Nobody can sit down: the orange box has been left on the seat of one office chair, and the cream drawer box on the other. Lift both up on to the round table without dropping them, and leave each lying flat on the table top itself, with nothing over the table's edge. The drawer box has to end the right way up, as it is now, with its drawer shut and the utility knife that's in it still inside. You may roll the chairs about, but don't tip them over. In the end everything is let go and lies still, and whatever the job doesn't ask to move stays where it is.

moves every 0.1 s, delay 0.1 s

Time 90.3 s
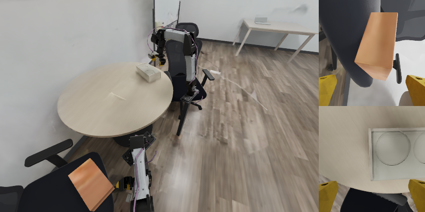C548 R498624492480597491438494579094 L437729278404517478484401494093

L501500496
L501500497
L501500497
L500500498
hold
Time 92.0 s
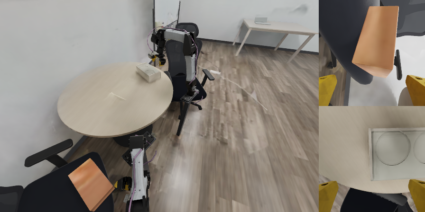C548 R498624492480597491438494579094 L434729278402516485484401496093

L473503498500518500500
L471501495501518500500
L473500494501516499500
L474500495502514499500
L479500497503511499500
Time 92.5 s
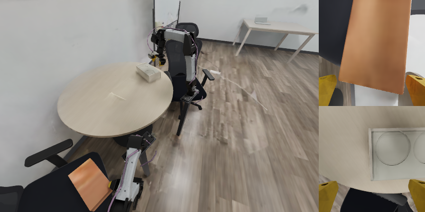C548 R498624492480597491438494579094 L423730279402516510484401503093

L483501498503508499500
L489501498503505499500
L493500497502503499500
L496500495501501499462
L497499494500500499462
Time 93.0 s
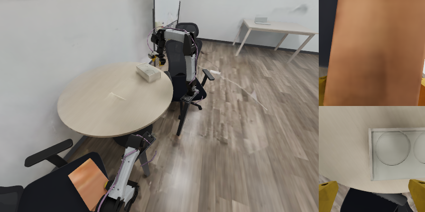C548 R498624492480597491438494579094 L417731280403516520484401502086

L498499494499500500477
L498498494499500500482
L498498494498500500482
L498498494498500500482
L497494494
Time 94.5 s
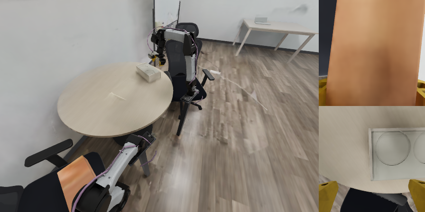C548 R498624492480597491438494579094 L410702274406522526479403508071

L492470510506506505490
L497481510506504505490
L499486508506503505490
L500489506505503505490
L499489505503503506490
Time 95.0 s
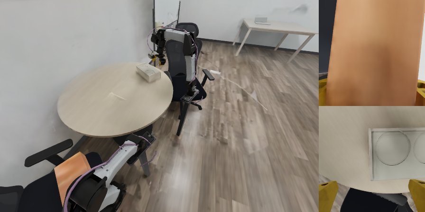C548 R498624492480597491438494579094 L408696276407522530478403505071

L499488504502503506490
L498488502501503507490
L499488502501503507490
L499489502501502507490
L499490503501502506490
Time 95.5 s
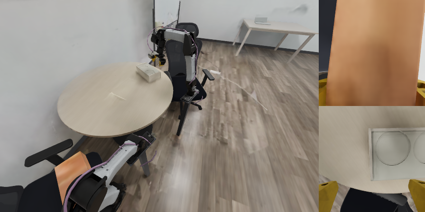C548 R498624492480597491438494579094 L408696276408522531478403505071

L500491503502502505490
L500493503502501504490
L500496502
hold
hold
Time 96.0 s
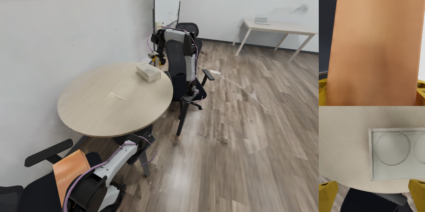C548 R498624492480597491438494579094 L407693277407516533484401504071

L500502501
L501502501
L501502501
L501503501
L501503501
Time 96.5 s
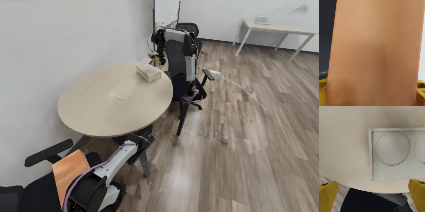C548 R498624492480597491438494579094 L407693277407516533484401504071

L501503501
L501503501
L501503501
L500498500
L499493499
L496480498500501498490
L493467495
L488451493497502498490
L486444494497502498490
L485441500499502496490
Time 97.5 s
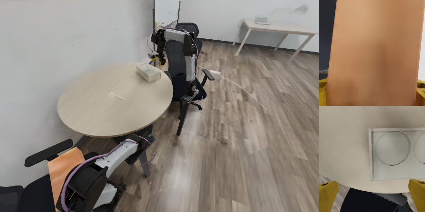C548 R498624492480597491438494579094 L405682277408516535485401505070

L485442505501503494490
L484443511501504493490
L483444516501504492490
L482448526502506491490
L482451533502507490490
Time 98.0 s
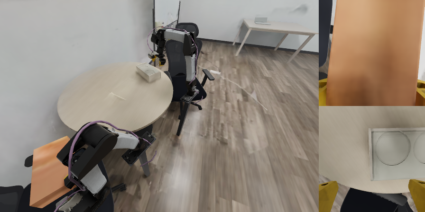C548 R498624492480597491438494579094 L398655281411516543487401510070

L483458542502509490490
L484462546501510491490
L487472542499510492490
L489480537498508493490
L490485532497507494490
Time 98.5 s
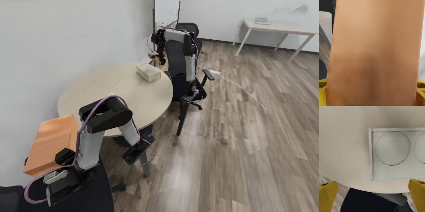C548 R498624492480597491438494579094 L393638302423519561484402509070

L490489518495503496490
L490489520494504498490
L490490523493505499490
L489489531493507500490
L490490524493505501490
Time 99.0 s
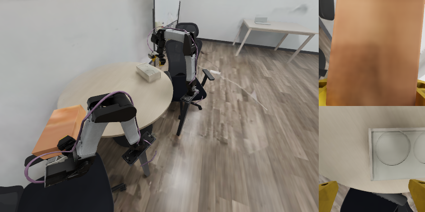C548 R498624492480597491438494579094 L392635316433521571480403511070

L491492523493505502490
L491494525493506502490
L491495532492507503490
L491494525493505504490
L491495524493505505490
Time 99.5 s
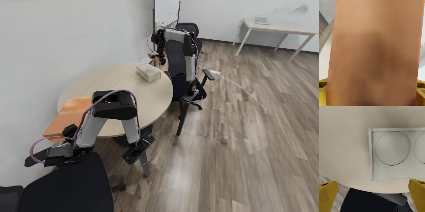C548 R498624492480597491438494579094 L392633332447522582480403514070

L491497526493505505490
L491498532493507506490
L491499526494506505490
L491502525494505505490
L490505527494505505490
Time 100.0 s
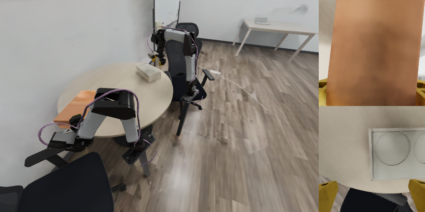C548 R498624492480597491438494579094 L394633347460522589483403517070

L489507533494507505490
L489505526495504505490
L487507524495503506490
L485508526495503508490
L485513532495505508490
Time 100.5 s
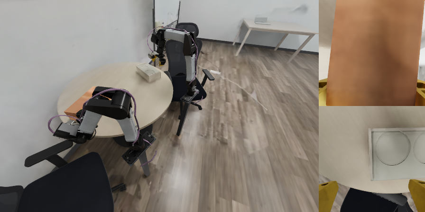C548 R498624492480597491438494579094 L396636360474523594484403519070

L485509524495502508490
L483509519496500509490
L479508516496499511490
L479512516496499510490
L481511516496499509490
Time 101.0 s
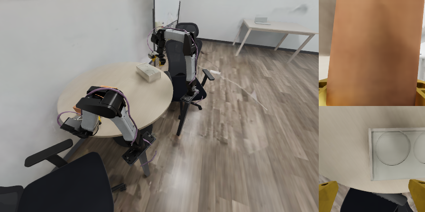C548 R498624492480597491438494579094 L398643370486524596485403522070

L480507511497497510490
L477504507497496512490
L477504504497495512490
L478505504497495511490
L479504504497495510490
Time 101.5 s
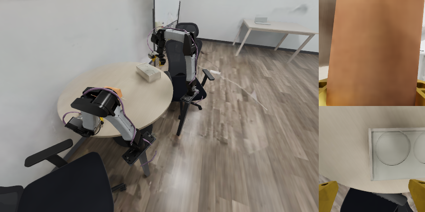C548 R498624492480597491438494579094 L399648374490524597486403522070

L480502503497495510490
L480503502497494509490
L480504501497494509490
L481504500497494509490
L482503500496494508490
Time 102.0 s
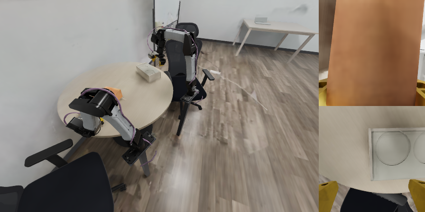C548 R498624492480597491438494579094 L398650375490523597488403522070

L482501500496494508490
L483501499496494508490
L482501499496494508490
L483501499496494508490
L483501499496494507490
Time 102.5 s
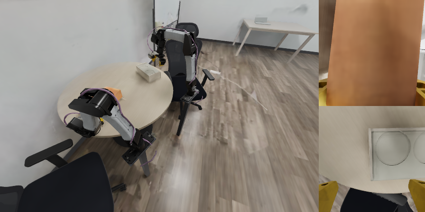C548 R498624492480597491438494579094 L398650376489523597489403522070

L485501499497495506490
L487502499497495504490
L490502499497496502490
L493502499498497501490
L496503498498497499490
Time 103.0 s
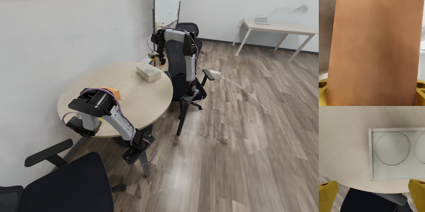C548 R498624492480597491438494579094 L395649376485524596495403523070

L498503498
L499503498
L499503499
L500503499
L500503499
L500503499
L500503499
L500503499
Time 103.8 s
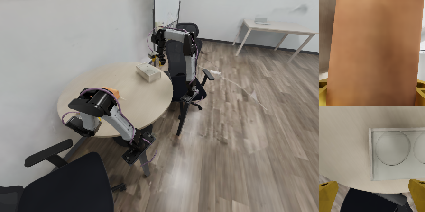C548 R498624492480597491438494579094 L394649376485524596495403523070

L500503499
L500503499
L500503499
L500503499498499499509
L500503499
L500504498496499499500
L500504497494499498500
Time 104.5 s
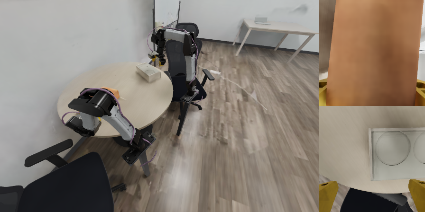C548 R498624492480597491438494579094 L394649376485524596495403523070

L501506496490499497500
L502508495488499496500
L503513494485498495500
L505518492482498494500
L506522490480497493500
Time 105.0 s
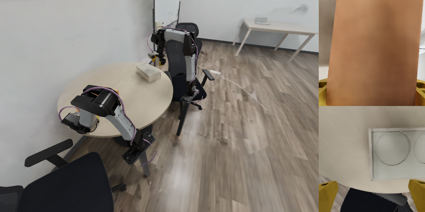C548 R498624492480597491438494579094 L393645377486530594499405530071

L507527488478496491500
L508531486477495490500
L509535484475494489509
L509538483473494488500
L509539481472493488500
